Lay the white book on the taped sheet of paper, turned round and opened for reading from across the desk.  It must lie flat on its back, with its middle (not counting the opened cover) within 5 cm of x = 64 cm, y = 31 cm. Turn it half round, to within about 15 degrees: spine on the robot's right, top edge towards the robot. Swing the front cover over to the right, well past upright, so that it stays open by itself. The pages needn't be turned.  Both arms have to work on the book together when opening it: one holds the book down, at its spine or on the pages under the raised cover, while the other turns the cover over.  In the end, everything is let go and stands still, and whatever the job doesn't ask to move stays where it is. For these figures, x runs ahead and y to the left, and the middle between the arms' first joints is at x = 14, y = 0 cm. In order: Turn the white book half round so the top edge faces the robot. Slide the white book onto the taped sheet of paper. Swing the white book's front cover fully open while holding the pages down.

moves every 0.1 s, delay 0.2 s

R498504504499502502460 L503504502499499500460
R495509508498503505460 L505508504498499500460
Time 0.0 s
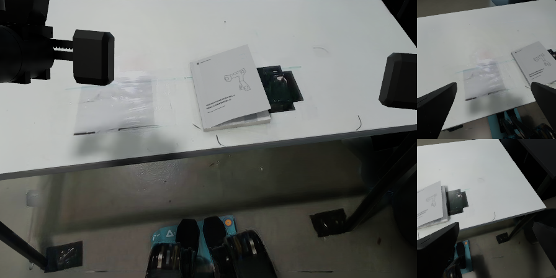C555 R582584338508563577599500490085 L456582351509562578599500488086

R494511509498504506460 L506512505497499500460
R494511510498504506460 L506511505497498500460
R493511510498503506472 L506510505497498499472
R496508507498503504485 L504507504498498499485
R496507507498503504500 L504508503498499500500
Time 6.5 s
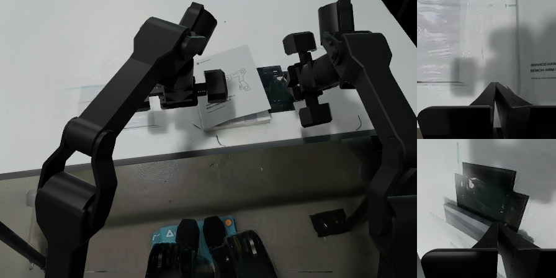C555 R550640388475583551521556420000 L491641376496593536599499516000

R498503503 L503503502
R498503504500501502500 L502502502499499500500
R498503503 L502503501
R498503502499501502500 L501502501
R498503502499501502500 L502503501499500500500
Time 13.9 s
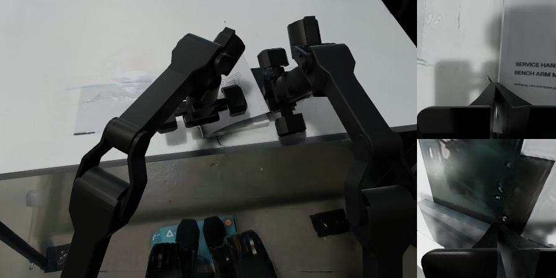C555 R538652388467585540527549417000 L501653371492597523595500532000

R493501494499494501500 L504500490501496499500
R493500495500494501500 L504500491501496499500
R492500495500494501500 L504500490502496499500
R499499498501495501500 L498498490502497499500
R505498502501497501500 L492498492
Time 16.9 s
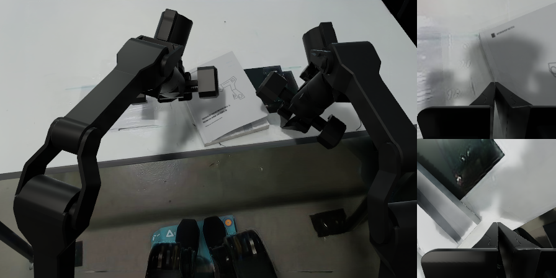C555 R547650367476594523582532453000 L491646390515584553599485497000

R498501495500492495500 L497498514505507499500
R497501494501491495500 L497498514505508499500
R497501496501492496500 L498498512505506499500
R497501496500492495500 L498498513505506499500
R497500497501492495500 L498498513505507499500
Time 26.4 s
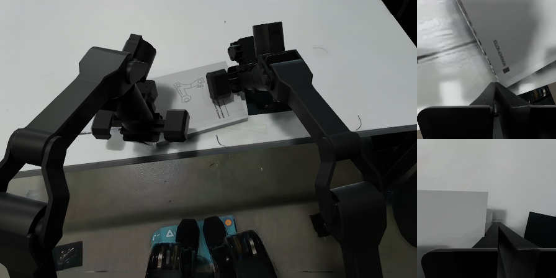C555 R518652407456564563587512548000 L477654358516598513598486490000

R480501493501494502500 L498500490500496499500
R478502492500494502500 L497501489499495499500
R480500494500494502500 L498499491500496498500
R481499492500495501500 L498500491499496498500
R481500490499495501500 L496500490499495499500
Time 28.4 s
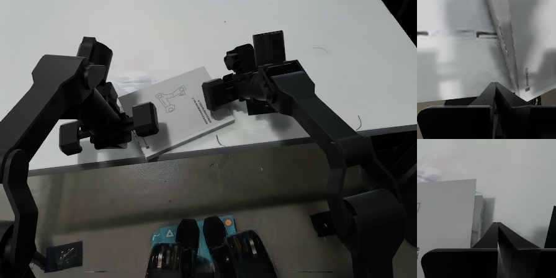C555 R515649398449560561582515555000 L464651356519597517596478515000

R506498490501502499500 L490498511500495498500
R507499490 L490499512500495498500
R507498490501502499500 L490499512500495498500
R507498489501501499500 L490499511501496498500
R505498493 L493498507
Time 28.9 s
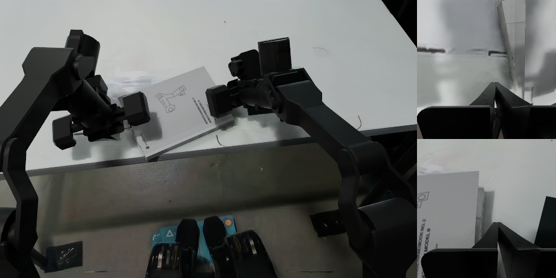C555 R517648393451560563584513553000 L459651362521596519594475523000

R504499493501501499500 L495499507500498499500
R503498490502501498500 L494499510500497498500
R504499488502502498500 L492498512501497497500
R504498488502501498500 L492498513501496498500
R505498488502501499500 L492498513500496498500
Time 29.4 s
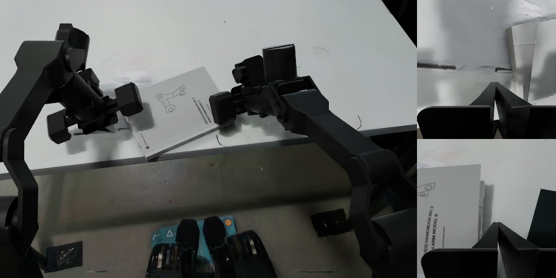C555 R520647388454559566585509552000 L455651367523595521592472527000

R505498488502501499500 L492499513500496498500
R504498488502502498500 L492499513501496498500
R503499493 L495500508
R502499493502500500500 L494499508500498498500
R502501489502500501500 L494499510500498498500
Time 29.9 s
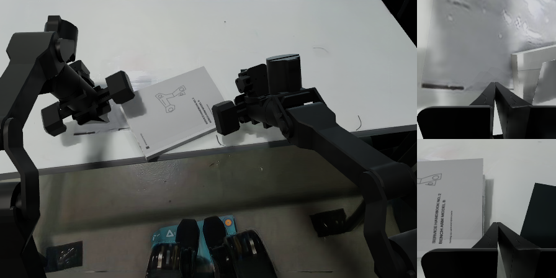C555 R522647383457559569586505550000 L452650373524594523589469532000

R502501487503500500500 L492498512501496498500
R502501488503500500500 L492499513501496498500
R501500488503500500500 L492499513500496497500
R502500487503501500500 L492498513500497497500
R502500487503500501500 L492499512500497498500
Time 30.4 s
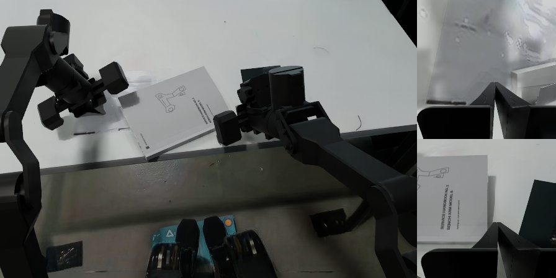C555 R523647377456555571586503551000 L448650379527593525586465537000

R501500493 L495499508
R500501493503499501500 L501500508501498498500
R498502490504499502500 L505500512501498497500
R497504488504499502500 L506500514501497496500
R496503488504498503500 L506500514501497496500
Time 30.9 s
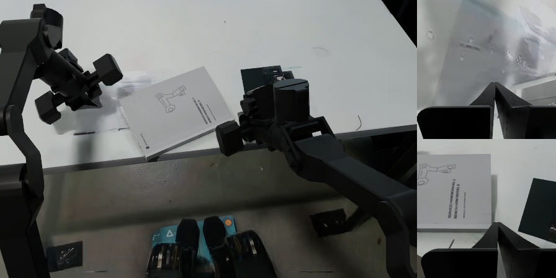C555 R523647372455550574586502551000 L447650384529592527583462540000

R497502489504498503500 L506501513501498496500
R497503489504498503500 L506501512501499496500
R497502492503499502500 L504499509501499497500
R495502495 L505500505
R494502497501499500500 L508501502500500499500
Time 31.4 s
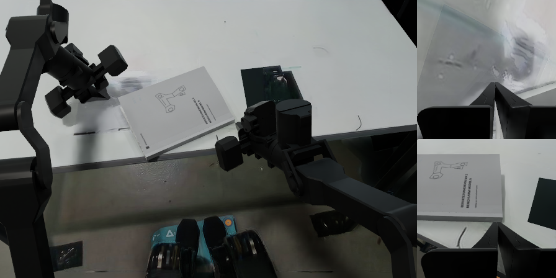C555 R522649367451544576584502554000 L450651390534589529579456542000

R494502497 L509501502500501499500
R495504497501498501500 L508501502
R495504498 L507500502500501499500
R495504498 L506500502
R495503498 L505501502
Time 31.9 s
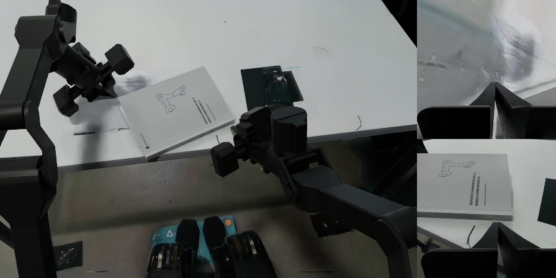C555 R519650366449542575583501555000 L454651391536589528579455541000

R496502499500499500500 L505500501500501499500
R497502498 L504500501
R497502498 L504500501
R496501499 L504501501
R496502499500499500500 L504500501500500499500
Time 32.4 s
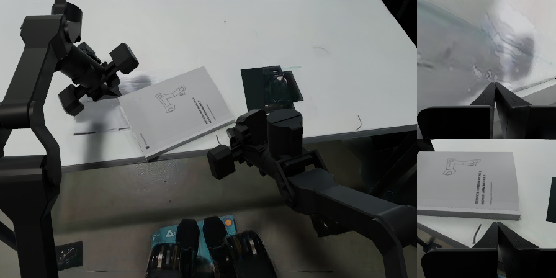C555 R517651365448542575582501557000 L456651392537589528579454540000

R496501498 L503501500
R497501499 L504500501500501499500
R497502498 L503500501
R497502499500499500500 L504500501
R497503498 L503500501
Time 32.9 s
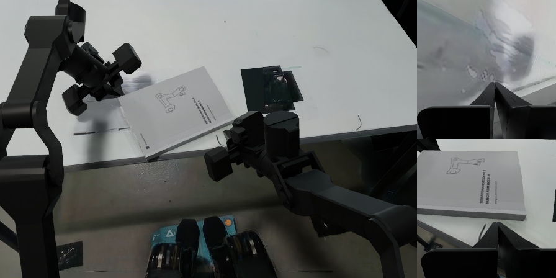C555 R515652364447542574582501558000 L458652392538588527579453539000

R497502499 L503501501500500499500
R496502499501499501500 L504500501
R497501499 L502500500
hold
hold
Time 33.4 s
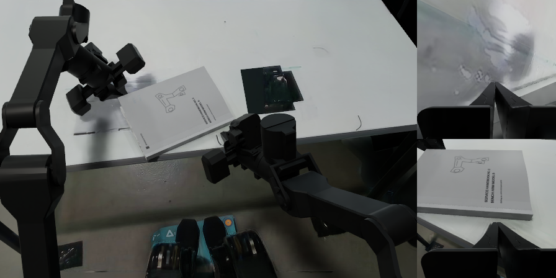C555 R514652364446540574581501559000 L460652392539588527579453539000

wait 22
R497501504 L504502497499502500500
R494502510 L508503494498504501500
R492500513 L509503492497504501500
R493501513 L507502491497502500500
R498501512499499499500 L504502490497497499500
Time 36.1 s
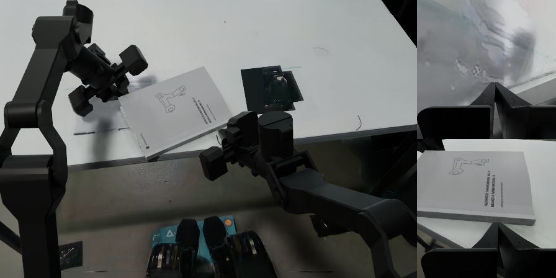C555 R512652367446540574581501559000 L462652391540589525580454537000

R501502510 L500502488496493498500
R502501510 L499502487495490497500
R503502511 L499502485494489496500
R502502510500499500500 L499501487496490497500
R502503510 L500502487496490497500
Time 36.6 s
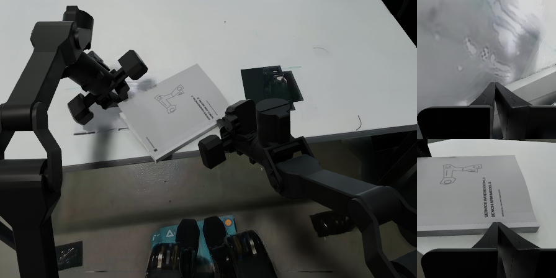C555 R512651373445540573581502559000 L462653385539589523574454550000

R502503511500499500500 L500500486495489497500
R502503509 L500501488495491497500
R502504510499499499500 L501501488495491497500
R501503512499498499500 L502501486495490497500
R500503510 L502500487496490497500
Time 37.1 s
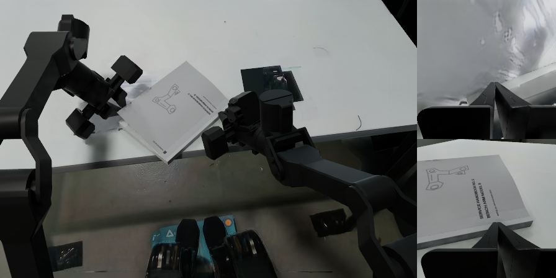C555 R513651379443540572579502561000 L461653378539589523561456566000

R500504510499498500500 L503501488495490497500
R498504511 L504501486494489497500
R498503510500498500500 L503502487495490497500
R498504510499498500500 L504501488495490497500
R497504510499497500500 L504501487494489496500
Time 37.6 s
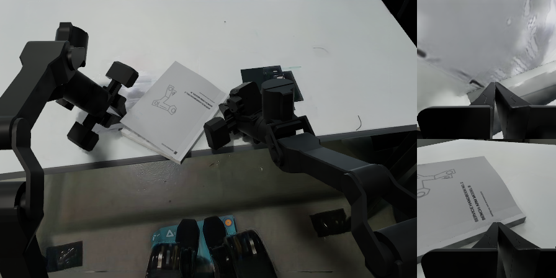C555 R513651385441539571578502563000 L462653372539589524545459579000

R497504510 L505501488495490496500
R496504509499498499500 L506501489495491497500
R495504509499497499500 L506501489494490497500
R503502504500499500500 L499499494497493498500
R509503499 L492498499
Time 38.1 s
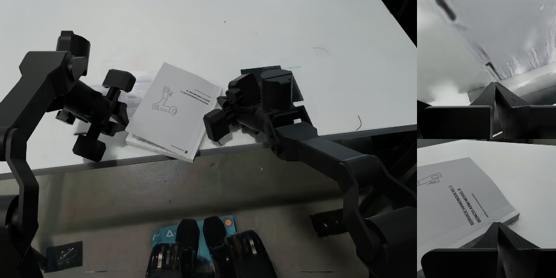C555 R512651390439540569575502566000 L464653366539589522530464588000

R508503497 L492498501
R503499495 L496499503
R498500491 L499500503501501501500
R497501490 L498500504
R498501491500499499500 L499501503
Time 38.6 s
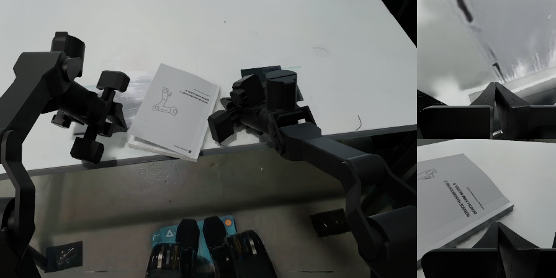C555 R514652387439540568575503566000 L462652367540589523528464589000

R499501492 L499500503
R499500493 L499500502
R499501493 L499500503501501500500
R499501494 L499500502
R499501494499499500500 L499500502
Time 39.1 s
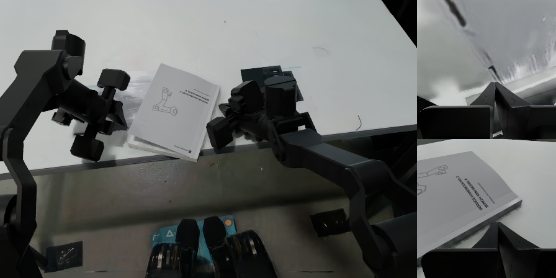C555 R513652383439540568575502567000 L461652368539589523528464589000

R500501495 L500500502
R499500496 L499501502
R499500496
R499501496 L499500502
R500501496 L500500501500501501500
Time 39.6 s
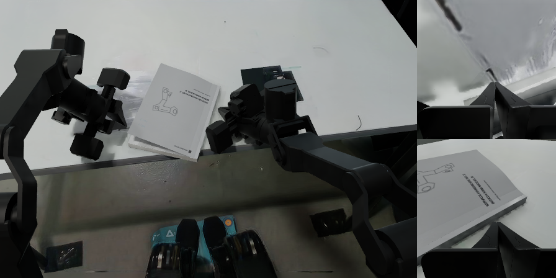C555 R513653381438541567574502567000 L461653369539589524529463589000

R499501495 L499500501
R500501496 L499500501
R500501496500499500500 L499500502
R499500496
R500501496 L500500502
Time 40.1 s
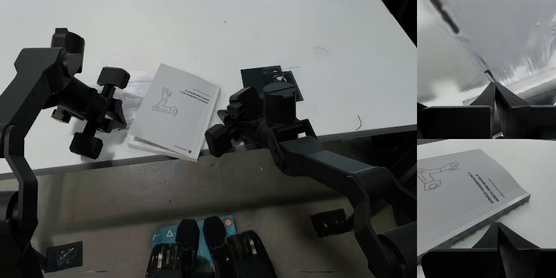C555 R512653379438541567574503568000 L461652369539589524530463588000

R500501496 L499501502
R499501497
hold
hold
hold
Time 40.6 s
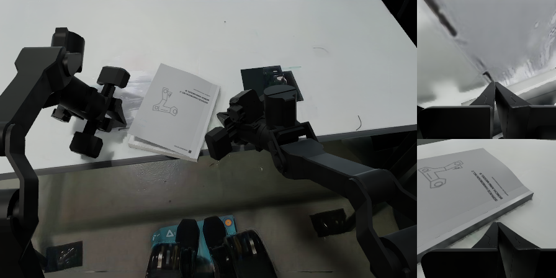C555 R512653378437541566573503568000 L461653370539589524530464588000

hold
R494500500500499500500 L506500499
R488501500500498500500 L512501497499500499500
R489500500 L511501496
R491500502500498500500 L501500498
R490501503 L493500500500498500500
R487500504500497500500 L490500500499497500500
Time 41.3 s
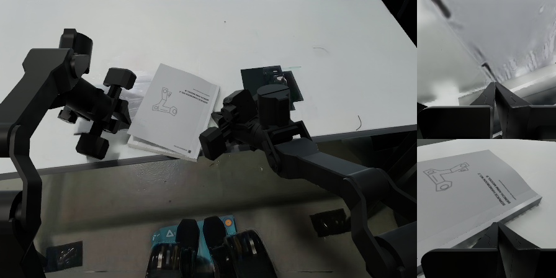C555 R508652378436540565572502569000 L463653369540589523529464589000

R485501504499497499500 L488501500499497500500
R488501503 L490500501
R487502503499498500500 L491500500500498501500
R486502503499497500500 L491500500500497501500
R487502502 L491500499
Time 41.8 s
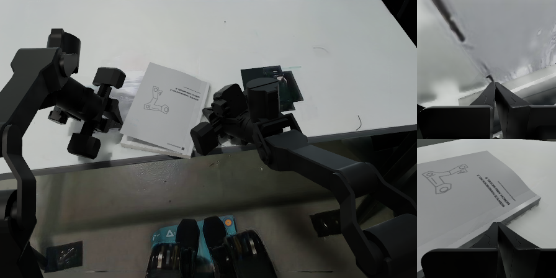C555 R502652381434541563570502572000 L458653369538589524526465590000

R487502502 L491500500500498500500
R485501503499497500500 L490500500500497500500
R487502502 L493500499
R487503502 L492500499500498500500
R486503503499498500500 L491500499500497501500
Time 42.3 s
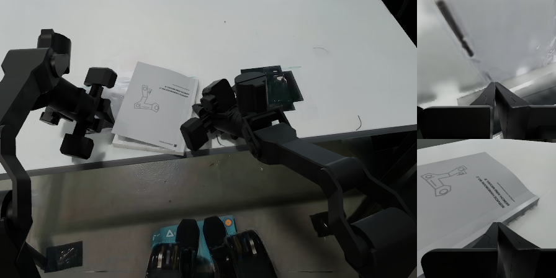C555 R497651383432541561567503574000 L454653370537589526523465591000

R487503502 L491501499
R488503502499497500500 L492501500500498500500
R485504501499497499500 L490500499500497500500
R487504501 L491500499
R486503501499498500500 L491500499500498500500
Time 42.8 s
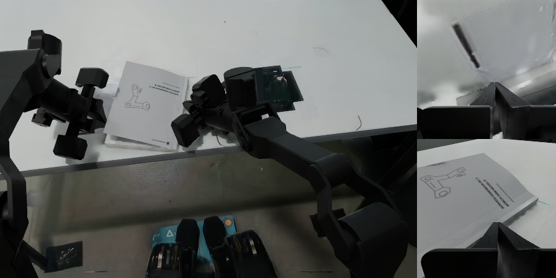C555 R491651385430541559565503576000 L450653369535590527519465592000

R486504502498498500500 L489500499500497501500
R487504501 L489501499
R486504501499497500500 L489500499500498501500
R485506501499497499500 L489500499500498501500
R487505501 L490501499
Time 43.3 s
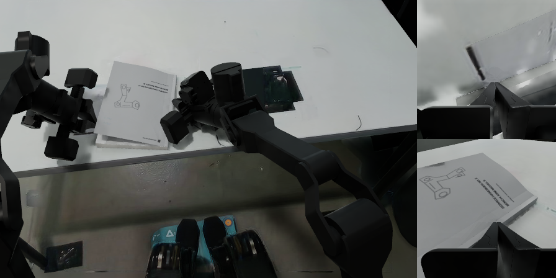C555 R485651386429541557563503577000 L445653369533590529516465592000

R487504500498498499500 L490500499500497500500
R485503500498497500500 L488499500500497500500
R487504501 L490501499
R486505500499498500500 L489500499500498501500
R485504500499498500500 L489501498500497501500
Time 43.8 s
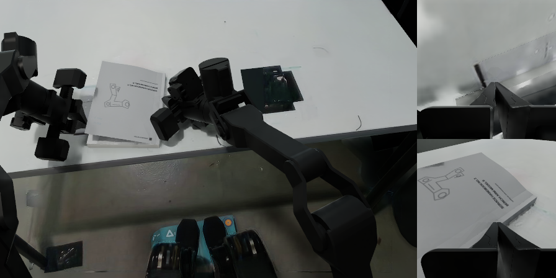C555 R479651387427542554561504580000 L439653369531590530512465593000

R486504500 L490500498
R500500500500500500500 L500500500500500500500
R500500500500500500500 L500500500500500500500
R502505499
R500504500 L498501499
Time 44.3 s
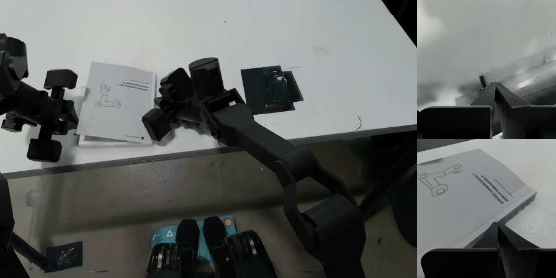C555 R477652388427543553560505580000 L436653368530590531510465593000

R499502499
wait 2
R500498498 L494499498500498500500
R500496495 L489499496500497500500
R501496496 L490499497
R499498498500499500500 L490499498500497500500
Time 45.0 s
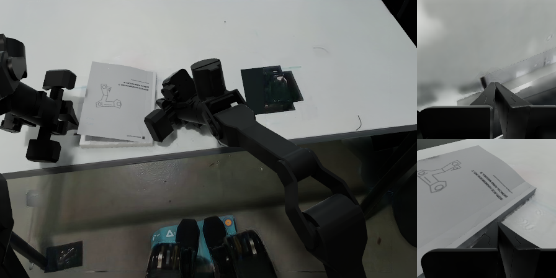C555 R477652386427544552560505580000 L433653368529590531507465593000

R496500500 L488498498500496500500
R495499500 L487498497500496500500
R494500500500499500500 L486497499500497500500
R491501499 L486496501500497500500
R490501499499498500500 L486496503500497500500
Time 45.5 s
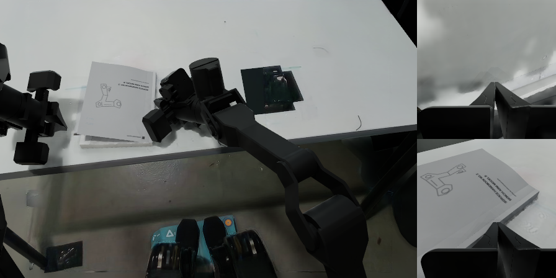C555 R476652386426543551559505581000 L428652367527590533503465594000

R492501499 L490497502
R491501499500498500500 L491497504500498500500
R488502498500498499500 L490496507
R485502498499498499500 L489495508
R489500498 L491496506
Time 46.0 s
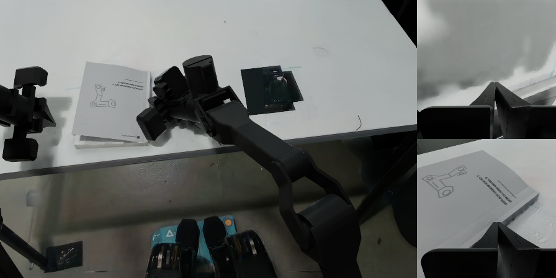C555 R471651386425543550557505582000 L422650369526590534499465594000

R489501498499498500500 L495497508501501500500
R488502498499497500500 L497496512502503500500
R488502498 L499496512502504500500
R495497498 L501498509501504500500
R501493498 L501497509501504500500
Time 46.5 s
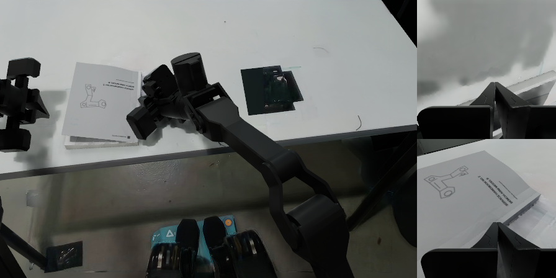C555 R466651386423544547555506584000 L419649374527590535501463593000

R504492500 L502498508501504500500
R507493496501504500500 L502499506
R508495491501508499500 L502499505501502500500
R507498488501509499500 L502498505501502500500
R507497488501508499500 L501499505501502500500
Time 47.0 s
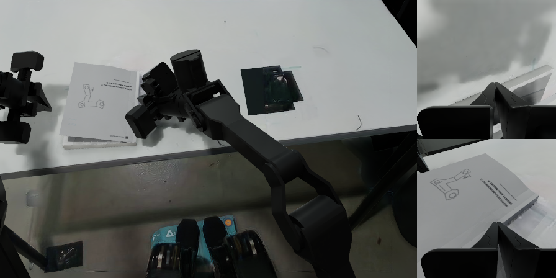C555 R468648384426545550558505581000 L420648377529589535506462592000

R506498493501506499500 L500499503
R504498492501505500500
R502499489501504500500
R502498486501505500500
R502498485500505500500
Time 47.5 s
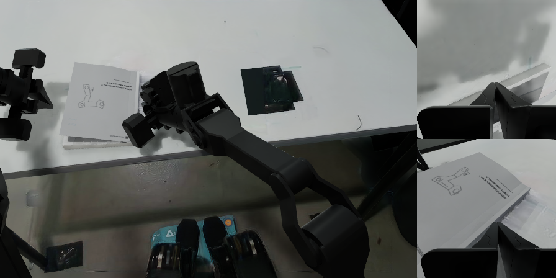C555 R470647378433545559567503575000 L420648379529589535508461592000

R502497486500505500500
R502499486501504500500
R502498491501503500500
R500500491501503500500
R499499488
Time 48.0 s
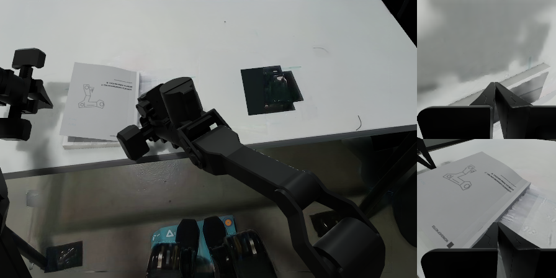C555 R470647372437545563571501570000 L420648379529589535508461592000

R499499485500503500500
R498498486
R498499485501503501500
R499500486501503501500
R499501487
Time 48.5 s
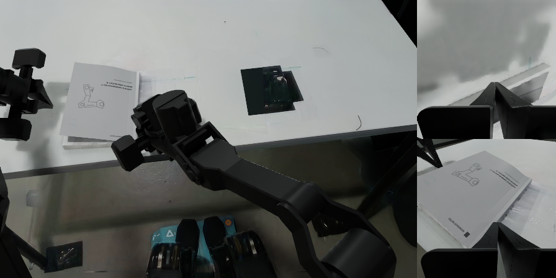C555 R470646365439544566574501567000 L420648379529589535508461592000

R498499487500502500500
R498498487501503500500
R497499486501503501500
R497501485
R497500486500503500500
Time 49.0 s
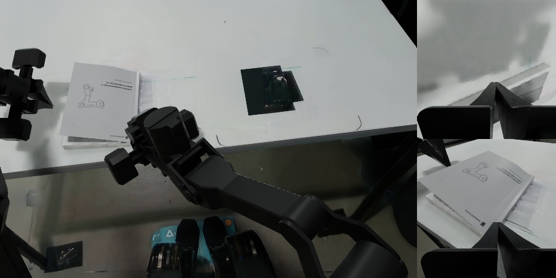C555 R469646358442543569577500564000 L420648379529589535508461592000

R497499486
R497499487501502501500
R493501491
R488501496501502500500
R485500497
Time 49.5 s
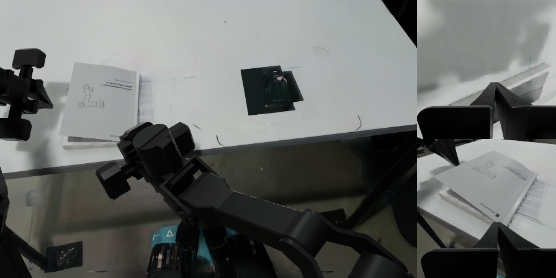C555 R467646352444542572579500562000 L420648379530589535508461592000

R485501497
R486501498501501500500
R486501498
R488501497501501499500
R488501499
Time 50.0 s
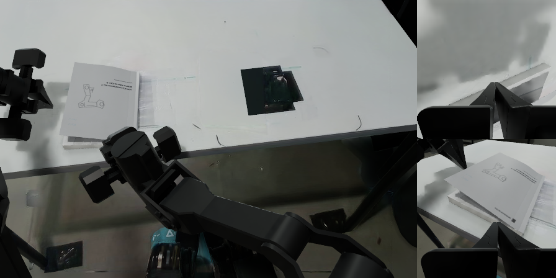C555 R459646350445541573580498560000 L420648379530589535508461592000

R487502500501500499500
R485502500
R485501500501500500500
R484501499501501500500
R486501500
